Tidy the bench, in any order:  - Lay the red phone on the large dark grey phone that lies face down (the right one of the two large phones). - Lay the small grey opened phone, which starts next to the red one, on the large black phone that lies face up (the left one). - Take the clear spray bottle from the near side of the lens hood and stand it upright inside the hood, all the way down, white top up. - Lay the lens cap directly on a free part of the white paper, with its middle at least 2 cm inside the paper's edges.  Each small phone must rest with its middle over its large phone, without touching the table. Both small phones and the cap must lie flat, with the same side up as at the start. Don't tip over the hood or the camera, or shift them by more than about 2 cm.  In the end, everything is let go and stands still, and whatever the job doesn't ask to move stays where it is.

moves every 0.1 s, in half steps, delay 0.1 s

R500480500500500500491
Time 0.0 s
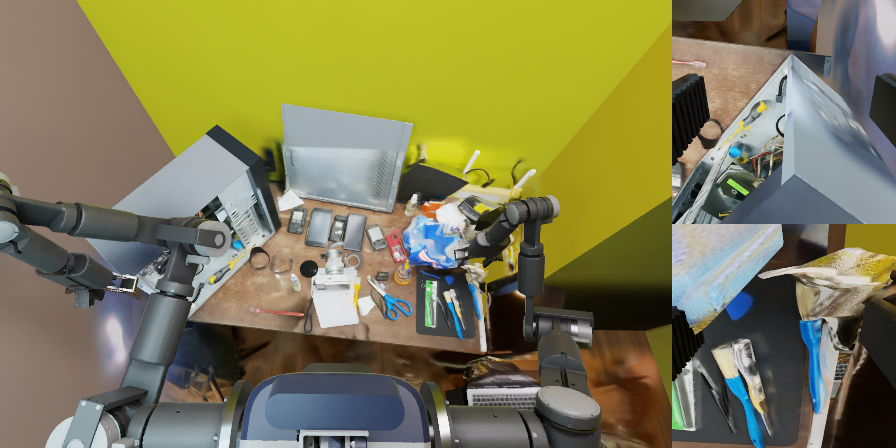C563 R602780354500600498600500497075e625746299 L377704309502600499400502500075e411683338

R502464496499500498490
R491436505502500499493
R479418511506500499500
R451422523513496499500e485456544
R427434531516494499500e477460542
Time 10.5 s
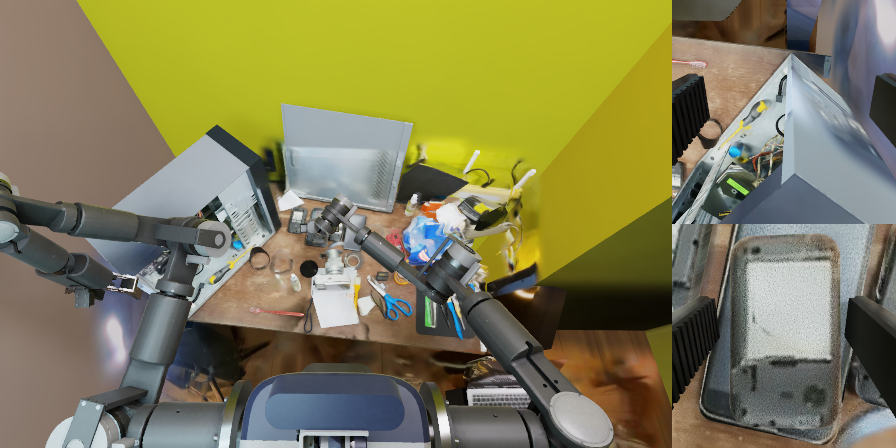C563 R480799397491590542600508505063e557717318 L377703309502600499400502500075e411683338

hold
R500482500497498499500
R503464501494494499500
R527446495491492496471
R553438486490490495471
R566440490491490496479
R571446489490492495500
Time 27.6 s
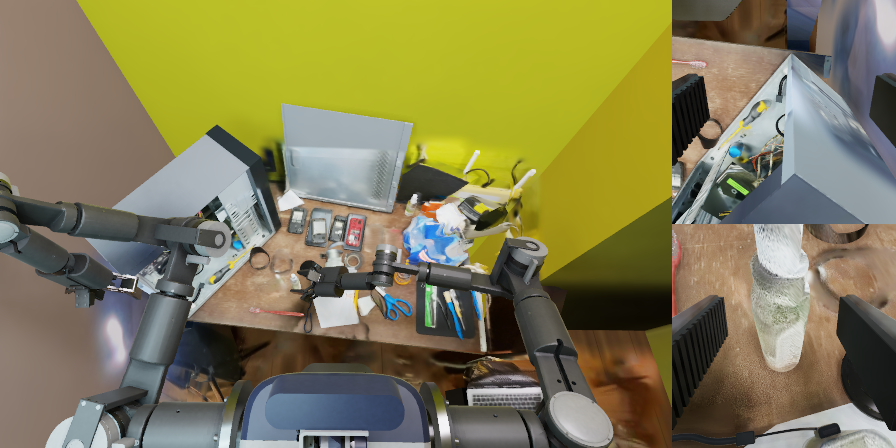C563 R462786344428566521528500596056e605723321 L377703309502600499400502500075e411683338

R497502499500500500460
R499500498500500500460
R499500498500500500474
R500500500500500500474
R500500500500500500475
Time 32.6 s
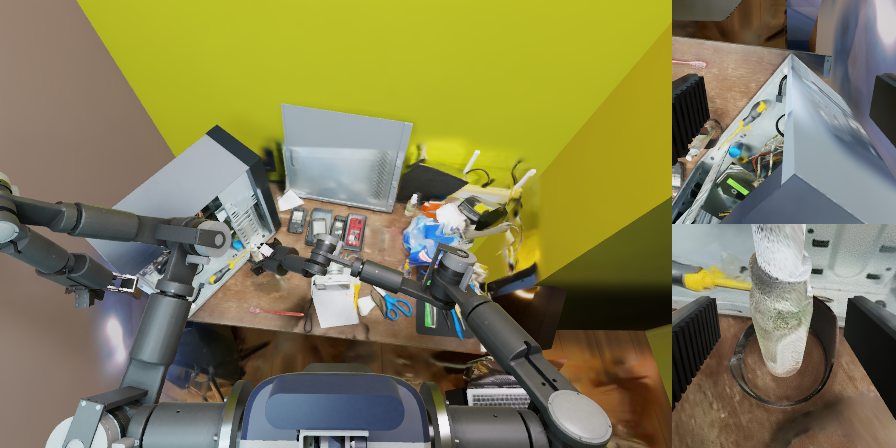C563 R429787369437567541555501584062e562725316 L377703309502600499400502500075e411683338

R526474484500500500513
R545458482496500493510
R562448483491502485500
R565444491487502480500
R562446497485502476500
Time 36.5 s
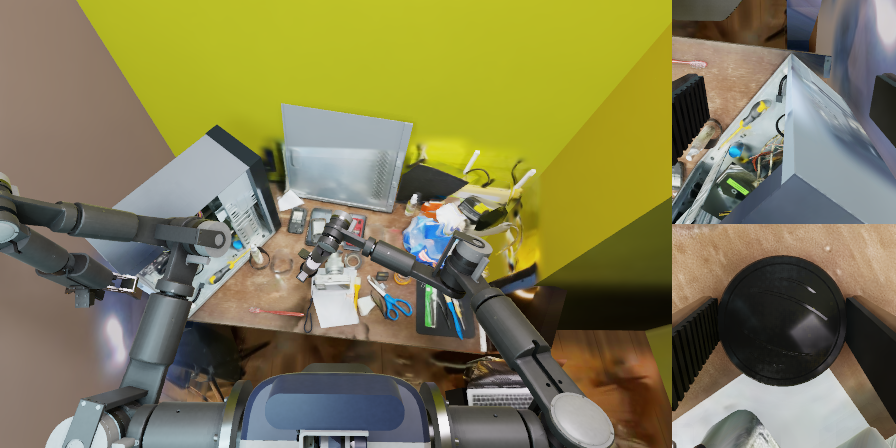C563 R472802360478596515559500581061e567718322 L377703309502600499400502500075e411683338

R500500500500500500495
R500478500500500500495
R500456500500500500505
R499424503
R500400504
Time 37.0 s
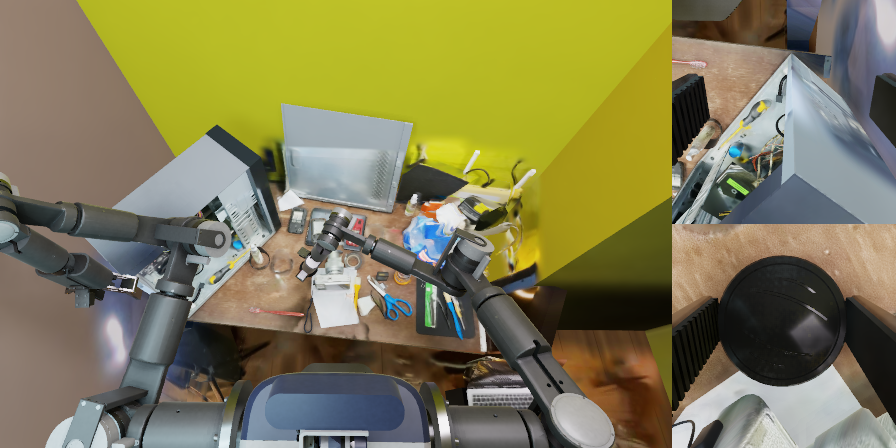C563 R472797359479597515559501581061e568715323 L377703309502600499400502500075e411683338

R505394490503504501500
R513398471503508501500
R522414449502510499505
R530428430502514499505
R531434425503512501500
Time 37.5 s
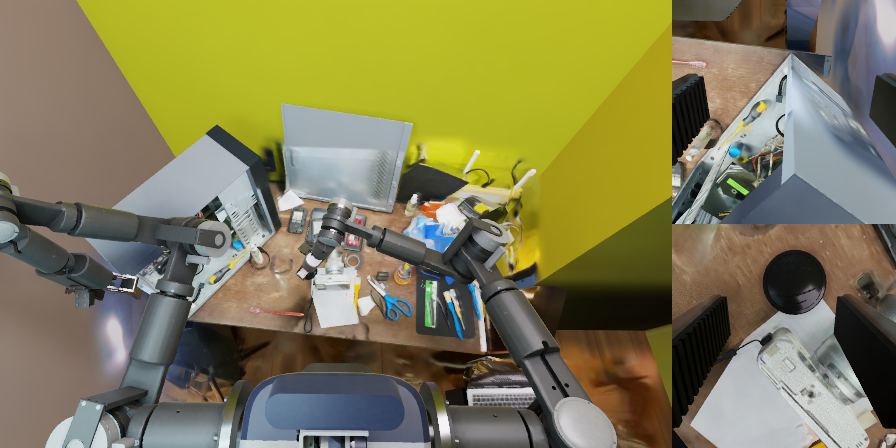C563 R476772350480597516565500576052e571705327 L377703309502600499400502500075e411683338

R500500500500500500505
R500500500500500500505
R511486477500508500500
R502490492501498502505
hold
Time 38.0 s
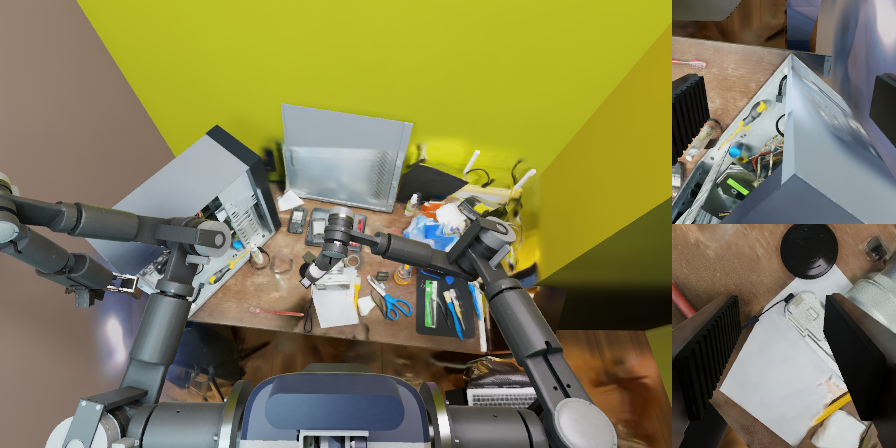C563 R479767343481597517568501573043e573704328 L377703309502600499400502500075e411683338

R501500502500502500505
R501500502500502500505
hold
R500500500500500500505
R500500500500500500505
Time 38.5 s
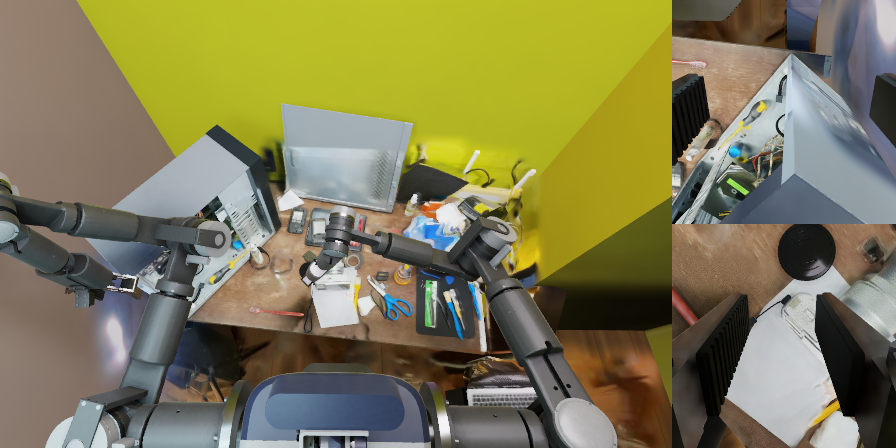C563 R479767343481597517568501573034e574704328 L377703309502600499400502500075e411683338

hold
R500500500500500500505
hold
R500500500500500500505
R500500500502500499505
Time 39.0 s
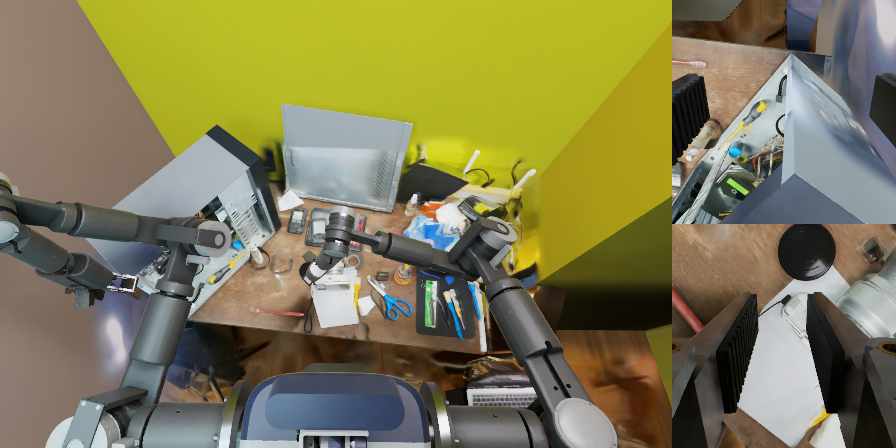C563 R479767343481597517568501573025e574704328 L377703309502600499400502500075e411683338

hold
R500500500500498500505
R500500500500500500505
hold
R500500500500500500505
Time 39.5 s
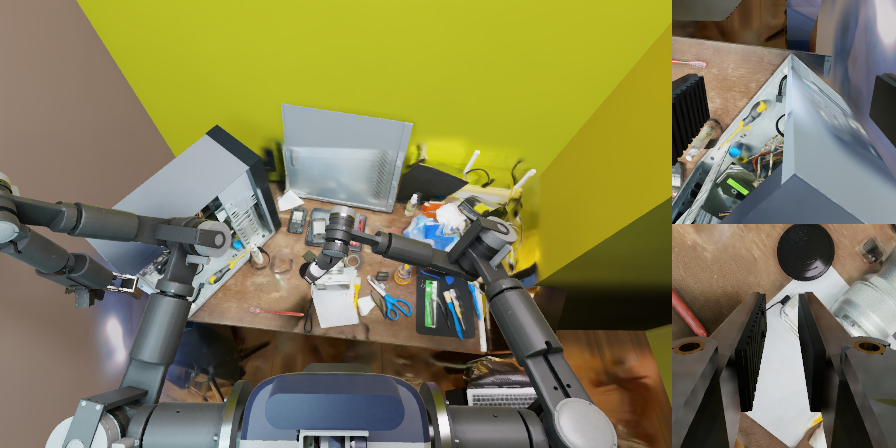C563 R479767343481597517569500573016e573704328 L377703309502600499400502500075e411683338

hold
R500500500500500500505
R500500500500500500505
hold
R500500500500500500505
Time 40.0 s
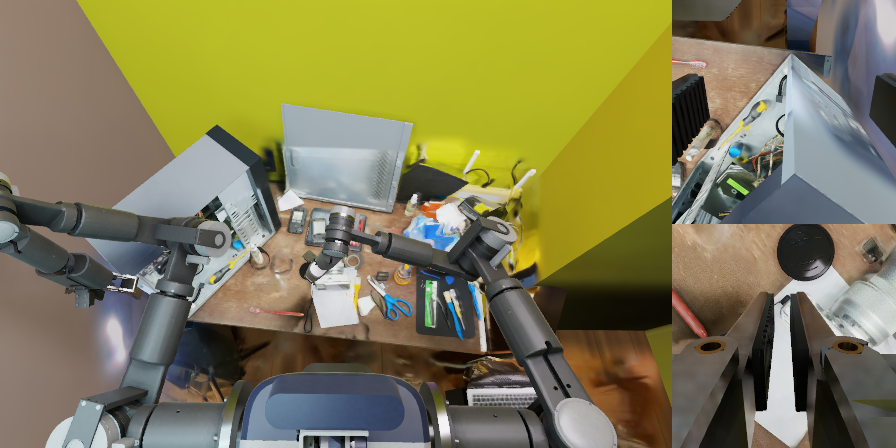C563 R479767343481597517569501573007e573704328 L377703309502600499400502500075e411683338

R500500500500500500505
hold
R500500500500500500505
hold
hold
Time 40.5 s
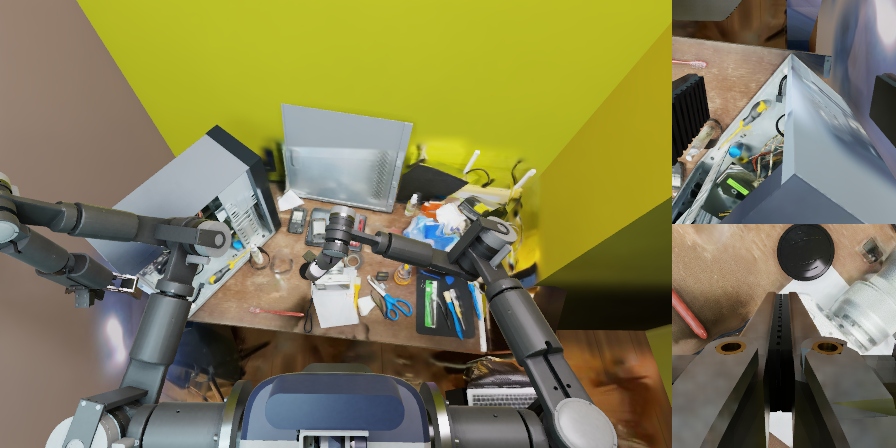C563 R479767343481597517569501573000e573704328 L377703309502600499400502500075e411683338

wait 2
R499500498500500500540
R499500498500500500540
R500500500500500500540
R500500500500500500540
R500500500500500500534
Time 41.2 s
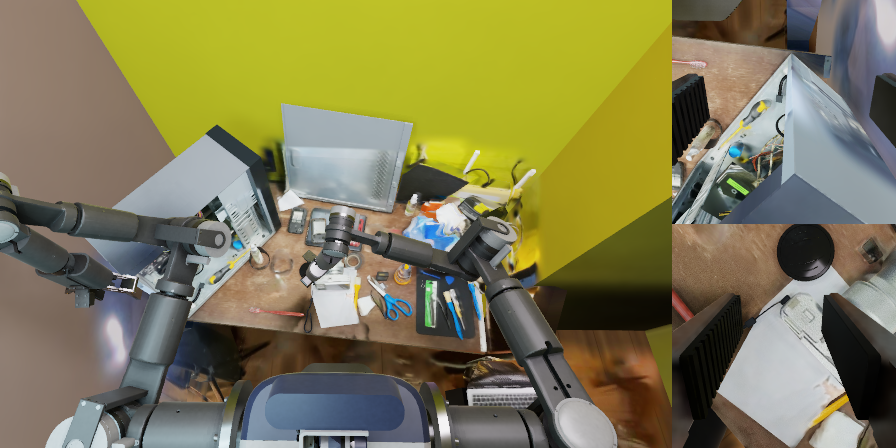C563 R479767343481597517569501573047e573704328 L377703309502600499400502500075e411683338

R500500500500500500522
R500500500500500500508
hold
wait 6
R492512510498498501500e496506498
R475546532498494501500e488520491
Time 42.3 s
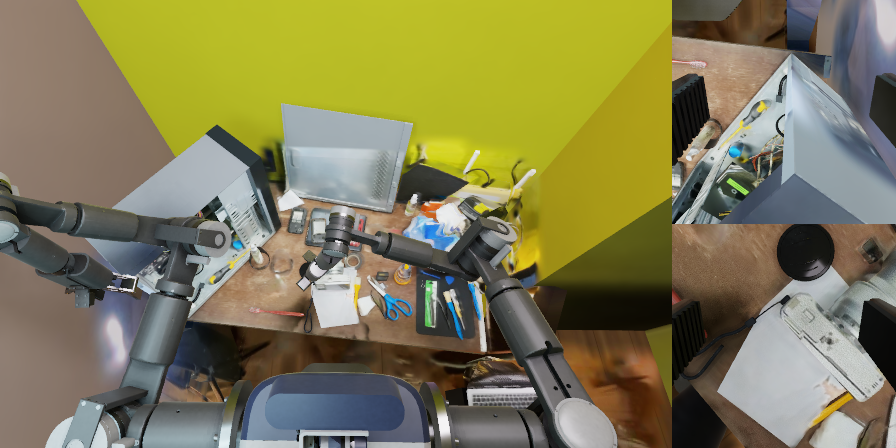C563 R478767344481597517568501573074e573705327 L377703309502600499400502500075e411683338

R465582554498490501500e477534486
R470606563498488501500e474542481
R484606554499490498500e477540481
R497576533498494497500e482526485
R498532508e491512494
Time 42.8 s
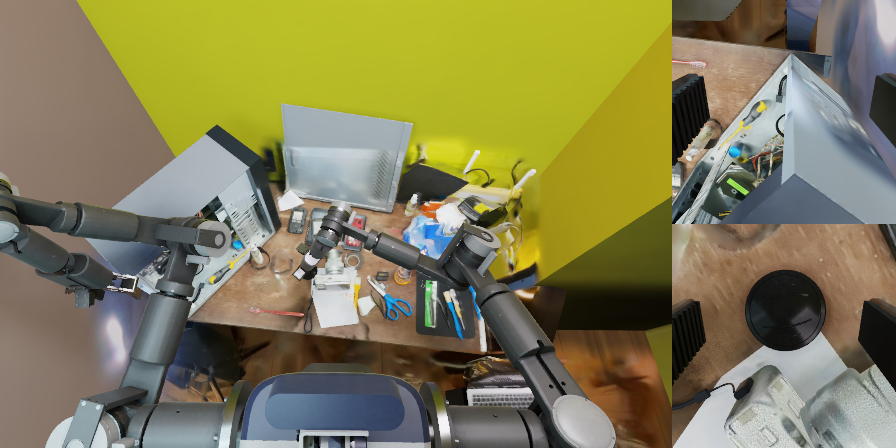C563 R472788358478596516561501579074e569712324 L377703309502600499400502500075e411683338

R500508500
hold
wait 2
R499512498
R499524498
R499522498
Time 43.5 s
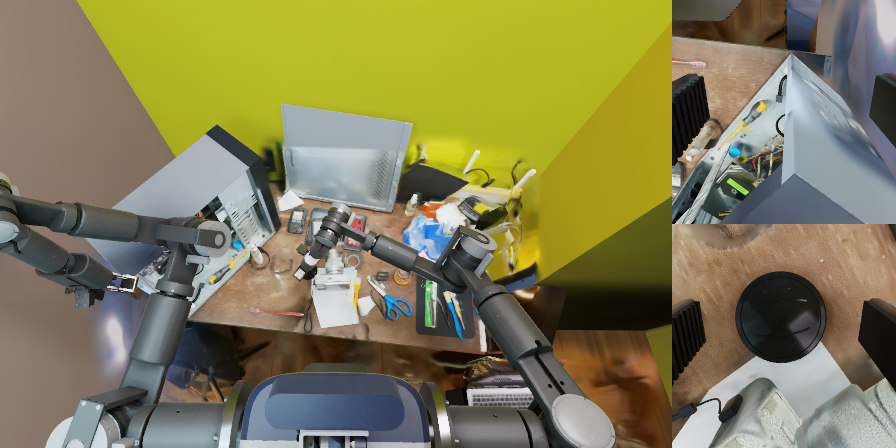C563 R471792359478596515560501580074e567714323 L377703309502600499400502500075e411683338

R501522497
R501526497
R501520497
R499518498
R500522500
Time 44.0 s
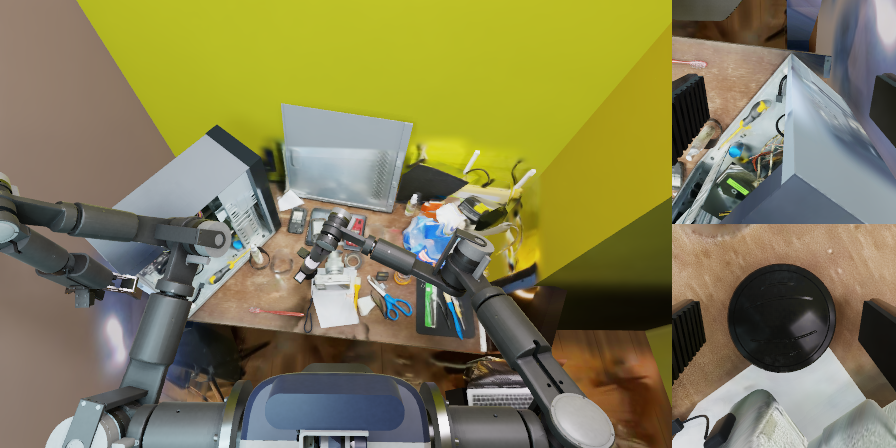C563 R471798359479597515560501580074e567716322 L377703309502600499400502500075e411683338

R502516499
R501514497
R500516500
R500514500
R500506500500500500495
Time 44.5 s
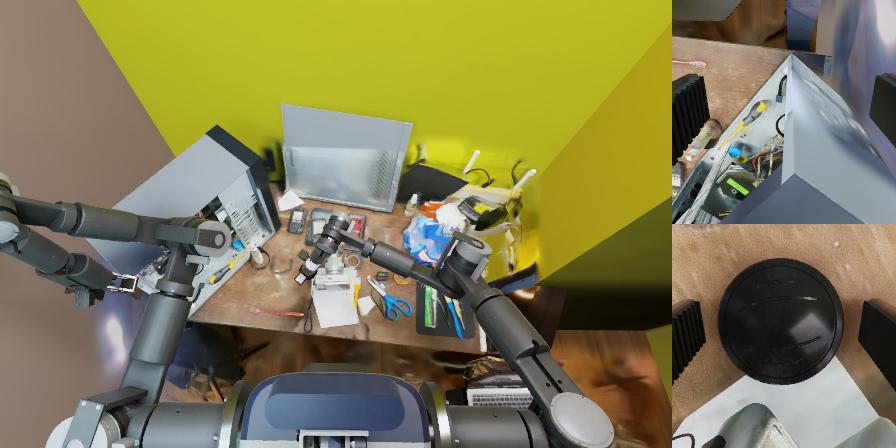C563 R471802359479597515560501580074e567718321 L377703309502600499400502500075e411683338

R499502498500500500495
R500500500500500500495
R500500500500500500491
R500500500500500500491
R500500500500500500491
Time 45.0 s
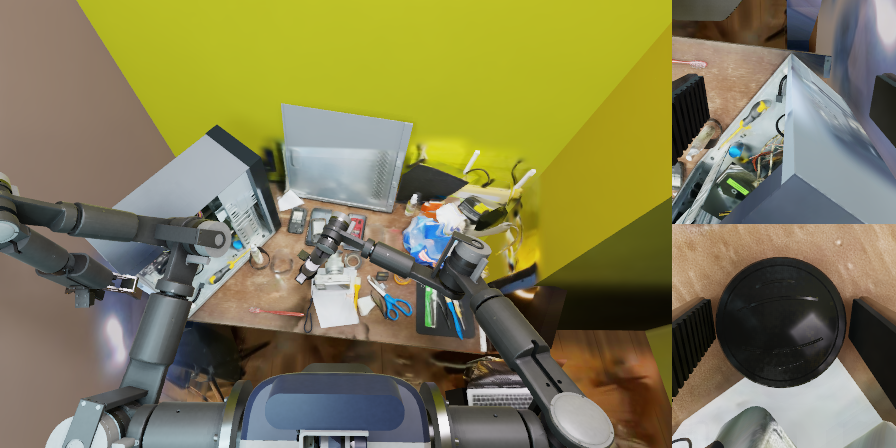C563 R471802359479597515560501580064e567719321 L377703309502600499400502500075e411683338

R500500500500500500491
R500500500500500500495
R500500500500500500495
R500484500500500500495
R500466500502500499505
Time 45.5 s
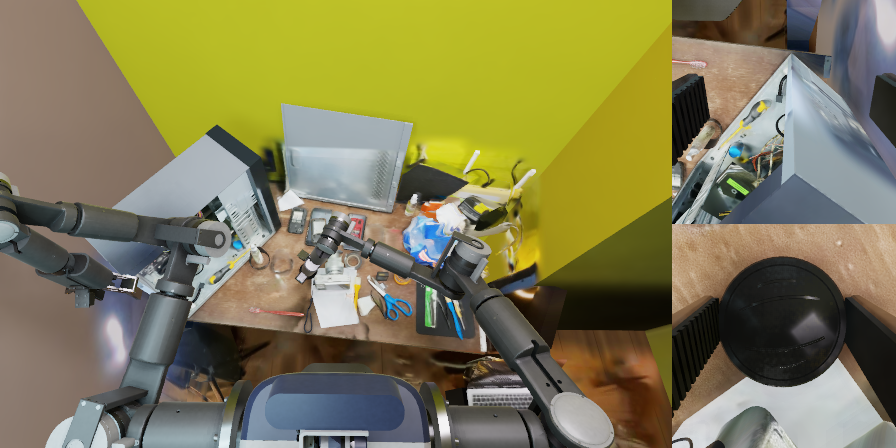C563 R471802359479597515560501580060e567718321 L377703309502600499400502500075e411683338

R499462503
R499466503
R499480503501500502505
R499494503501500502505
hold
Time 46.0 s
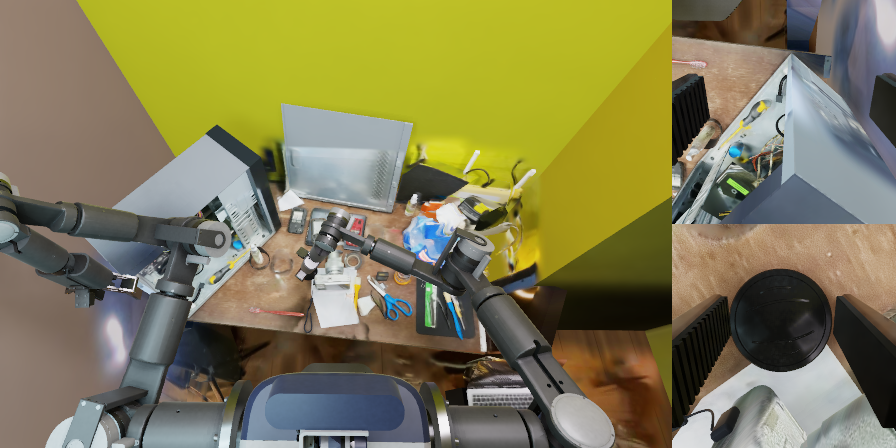C563 R471795358479596516560500580052e567715322 L377703309502600499400502500075e411683338

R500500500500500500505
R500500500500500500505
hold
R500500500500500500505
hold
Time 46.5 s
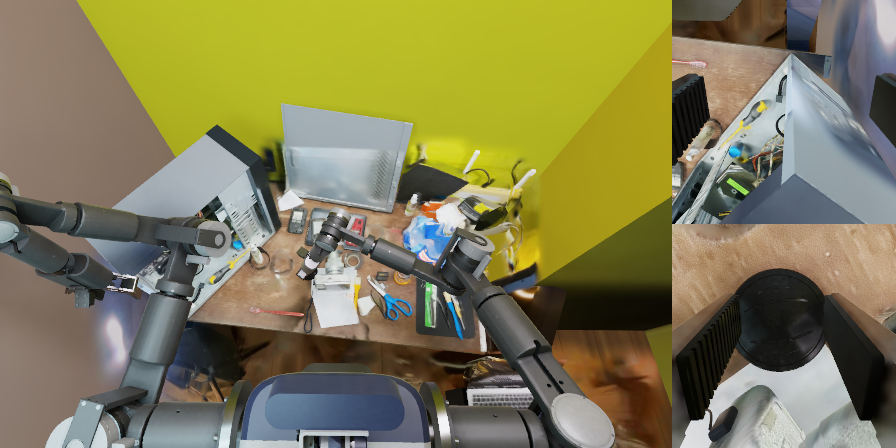C563 R471795359479596516560500580042e567715323 L377703309502600499400502500075e411683338

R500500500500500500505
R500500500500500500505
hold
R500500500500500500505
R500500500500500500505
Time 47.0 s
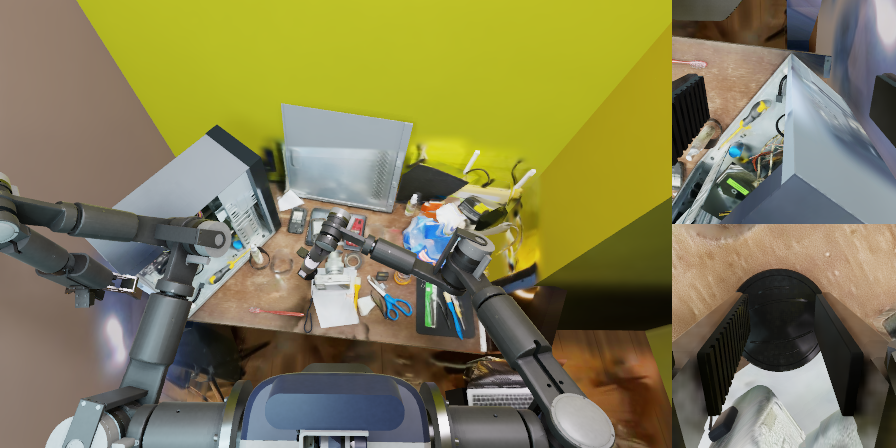C563 R471795359479596516560500580034e567715323 L377703309502600499400502500075e411683338

hold
R500500500500500500505
hold
R500500500500500500505
R500500500500500500505
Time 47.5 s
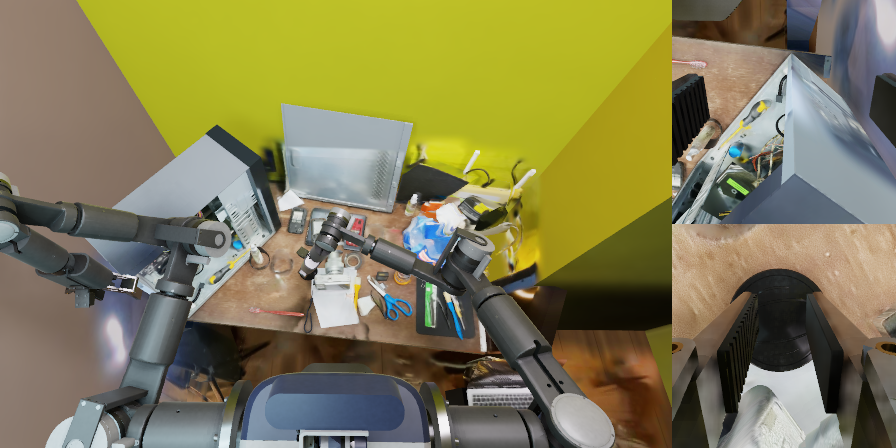C563 R471795359479596516560500580025e567715323 L377703309502600499400502500075e411683338

hold
R500500500500500500505
R500500500500500500505
hold
R500500500500500500505
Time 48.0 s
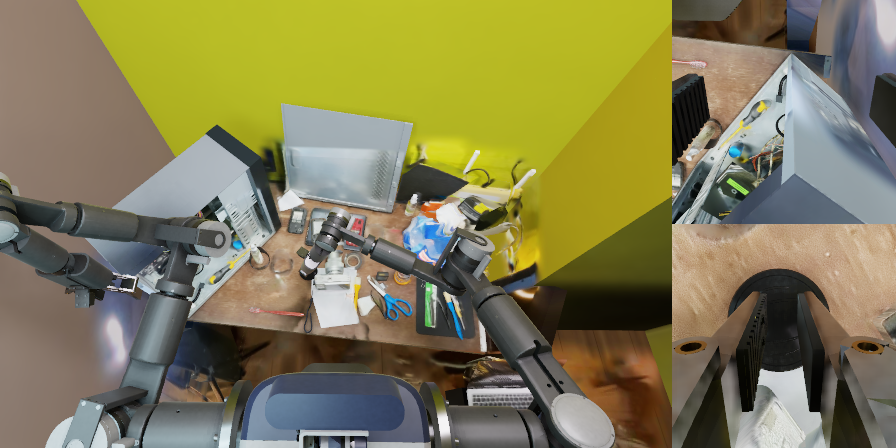C563 R471795359479596516560500580015e567715323 L377703309502600499400502500075e411683338

hold
R500500500500500500505
R500500500500500500505
hold
R500500500500500500505
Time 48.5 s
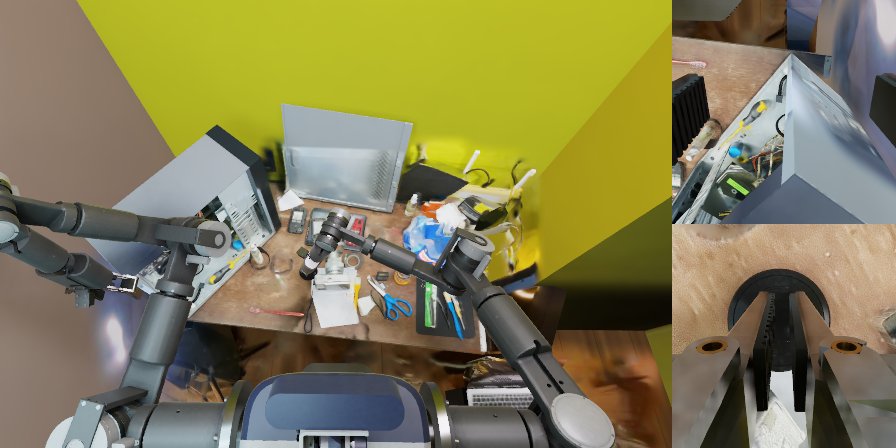C563 R471795359479596516560500580007e567715323 L377703309502600499400502500075e411683338

R500500500500500500505
hold
R500500500500500500505
hold
hold
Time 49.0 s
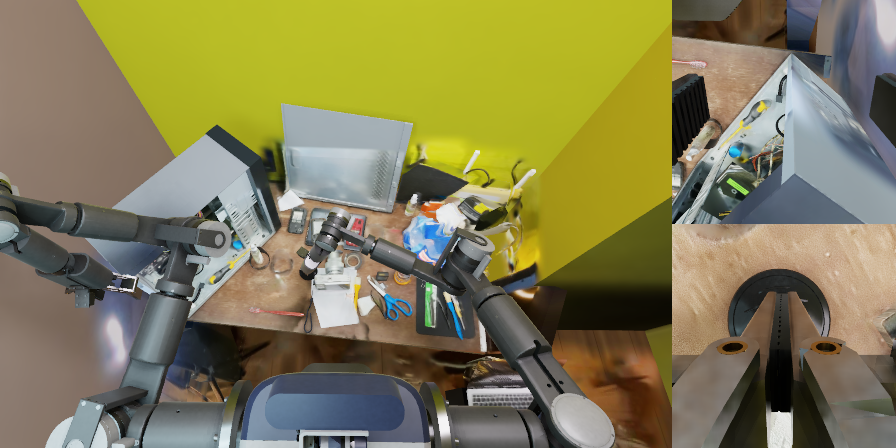C563 R471795359479596516560500580000e567715323 L377703309502600499400502500075e411683338

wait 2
R500500500500500500540
R501500502500500500540
R500500500500500500540
R500500500500500500540
R500500500500500500534
R500500500500500500522
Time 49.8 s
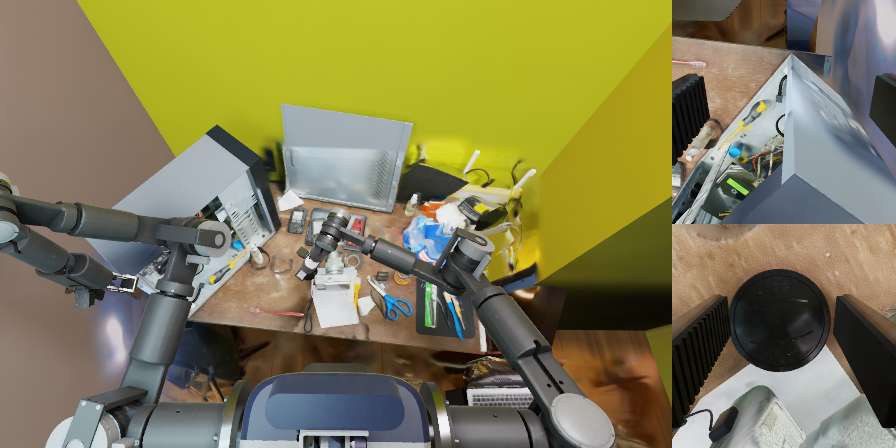C563 R471795359479596516560500580060e567715323 L377703309502600499400502500075e411683338

R500500500500500500508
hold
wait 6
R502506499
R502512499
R502514499
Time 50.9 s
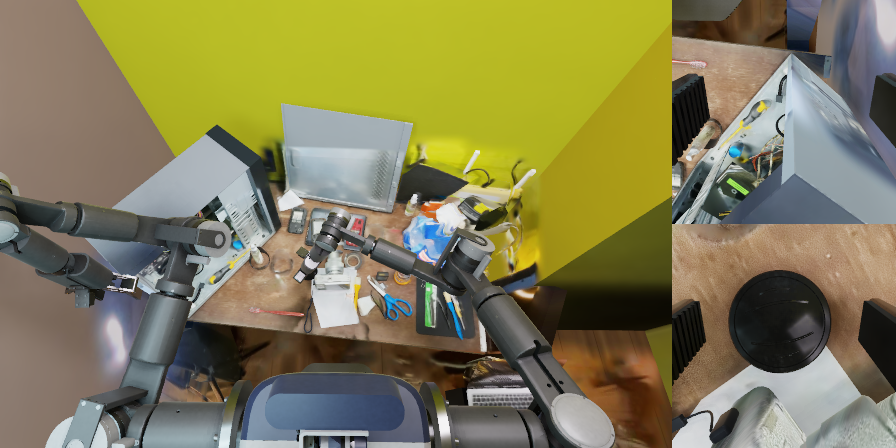C563 R471796358478596516560500580074e568716322 L377703309502600499400502500075e411683338

R501512497
R502510496
R502510496
R502510499
R500508500
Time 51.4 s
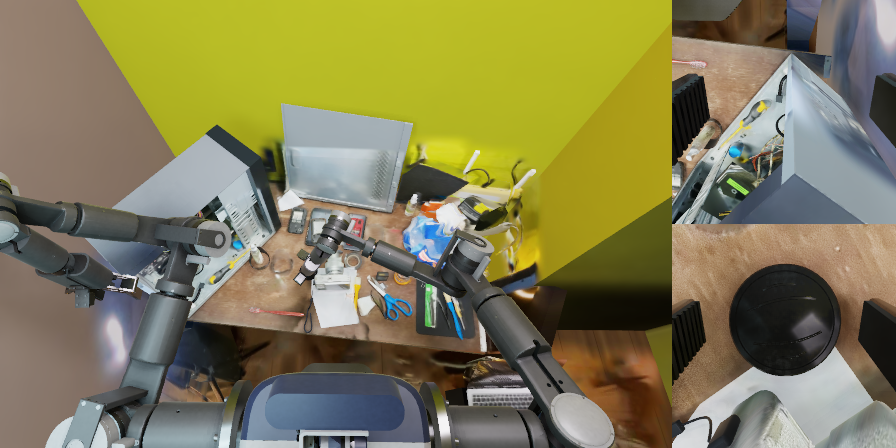C563 R471798358478596516560501580074e568717322 L377703309502600499400502500075e411683338

R500508500
R502508499
R502506499
R502506499
R499506498
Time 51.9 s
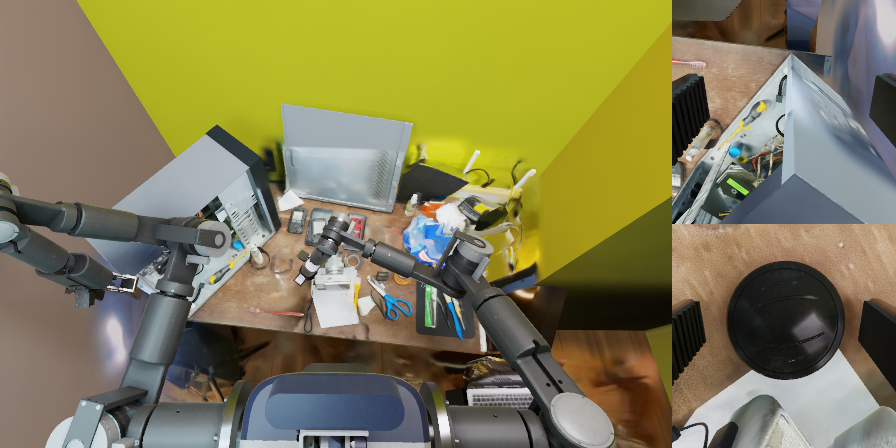C563 R471800358478596516560501580074e568718322 L377703309502600499400502500075e411683338

R500506500
R500504500
R502506499
R502506499
R500506500
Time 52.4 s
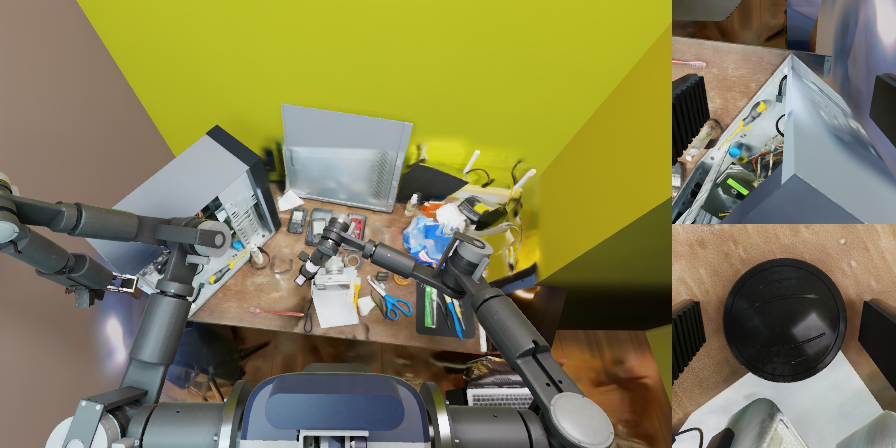C563 R471801358478596516560501580074e568719321 L377704309502600499400502500075e411683338

R500506500
R500504500
R500504500
hold
R502502499500500500495
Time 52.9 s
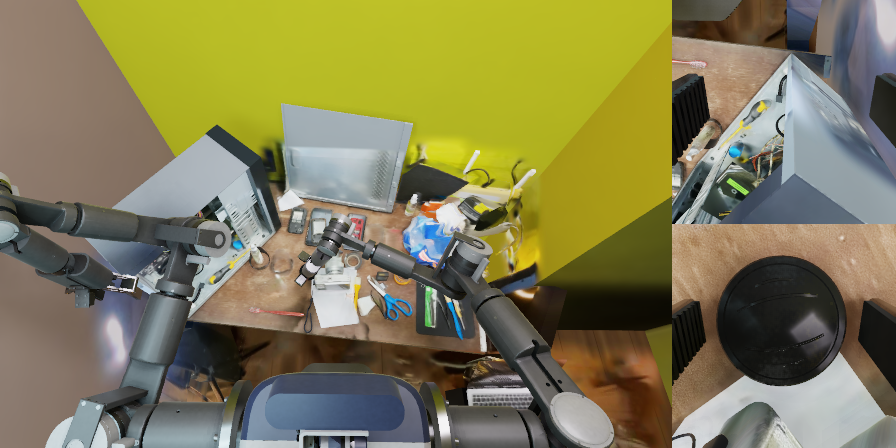C563 R472802358478596516560501580074e568719321 L377704309502600499400502500075e411683338

R500502500500500500495e497508495
R500502500500500500495e497508495
R498500497498500501495
R499500498500500500495
R500500500500500500495
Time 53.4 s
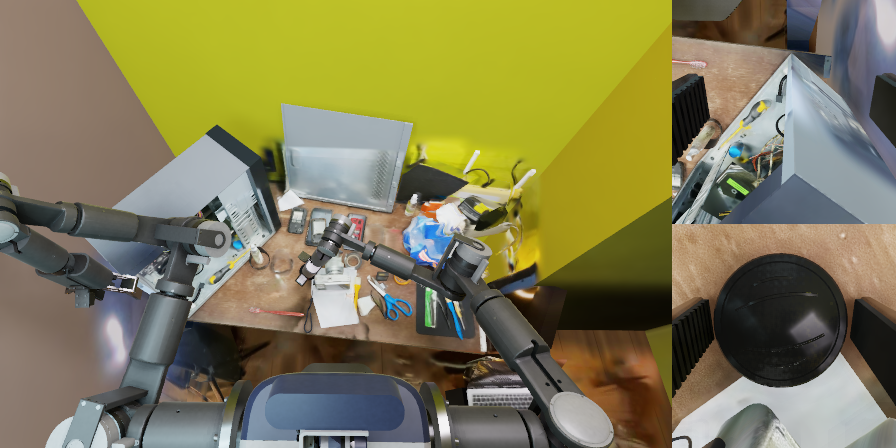C563 R472803358478596516560500580066e568720321 L377704309502600499400502500075e411683338

R502500499499500498495
R502500499499500498495
R498500501500500500495
R500500500500500500495
R500500500500500500495
